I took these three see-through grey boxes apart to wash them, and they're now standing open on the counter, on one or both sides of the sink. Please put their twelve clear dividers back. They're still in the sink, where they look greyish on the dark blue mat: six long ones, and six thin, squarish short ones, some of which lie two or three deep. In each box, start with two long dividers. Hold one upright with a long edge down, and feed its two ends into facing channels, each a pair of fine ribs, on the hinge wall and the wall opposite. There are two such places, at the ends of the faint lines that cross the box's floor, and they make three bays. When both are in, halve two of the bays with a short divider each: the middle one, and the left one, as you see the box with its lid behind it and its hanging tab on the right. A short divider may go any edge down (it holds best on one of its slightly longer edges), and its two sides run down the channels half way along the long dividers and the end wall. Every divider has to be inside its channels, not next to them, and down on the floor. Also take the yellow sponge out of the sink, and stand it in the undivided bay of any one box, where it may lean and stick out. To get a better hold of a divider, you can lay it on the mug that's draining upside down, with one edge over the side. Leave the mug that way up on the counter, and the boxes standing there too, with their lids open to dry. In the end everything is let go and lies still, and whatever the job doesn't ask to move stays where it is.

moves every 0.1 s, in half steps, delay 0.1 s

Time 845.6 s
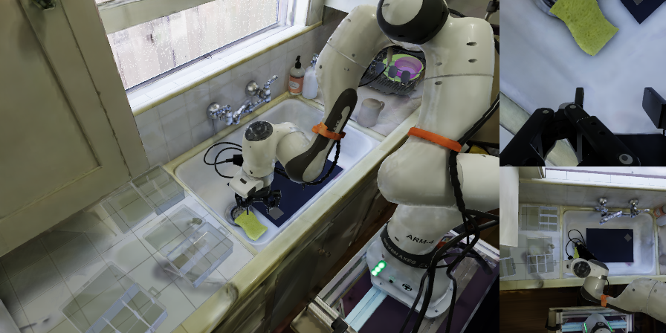C546 R507715403501600501600499501061e584564414

R521536552500464504500
R525540557498462504500
R527542559498458504500
R521536550500462504500
R523540557500462504500
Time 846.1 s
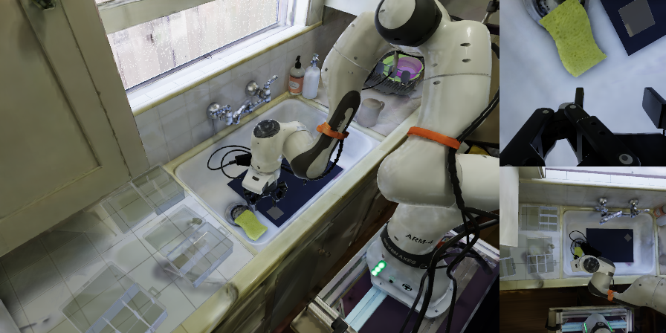C546 R515722415502600502596497526061e588570419

R525542559500458504500
R521536552500464504500
R523540557500462506500
R527544559500458506500
R521540550500464506500
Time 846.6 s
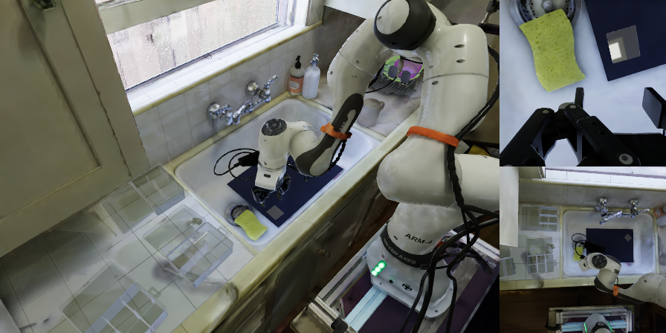C546 R521729425503600502588496548061e591575423

R519550544500468504500
R513554538500472504500
R507554532500474504500e515556528
R502554522500480506500e509556526
R496550514500486506500
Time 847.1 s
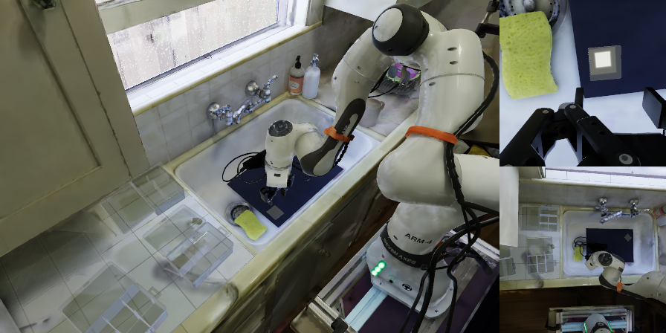C546 R526738433503600503579496562061e594582427

R494544508500492506500
R492538506500494506500
R490532504500494504500
R490528504500494504500
R490524504502494504500
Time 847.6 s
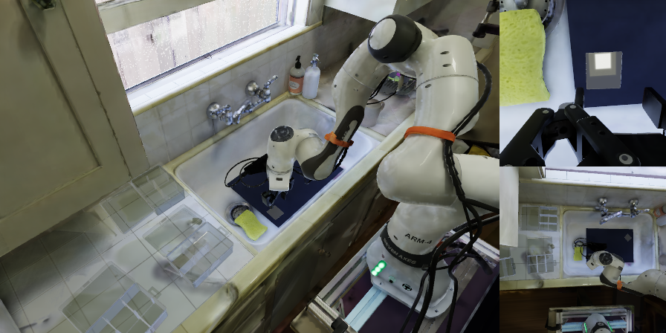C546 R526744434502600501577497564061e595588429

R490524504502494504500
R492522504502494504500
R492516504502496504500
R492510502
R490506502
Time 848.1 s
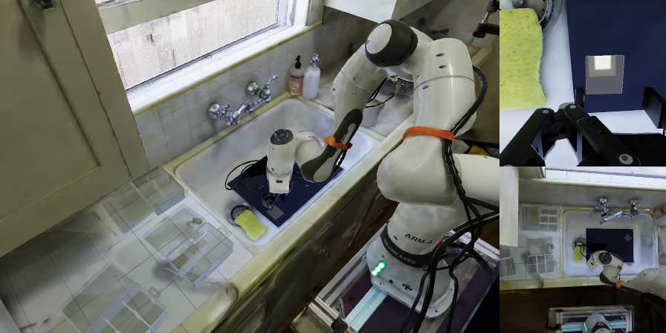C546 R527747434502600502576497565061e594591430

R490504500
R490502500
R492502500
R494502500
R496502500
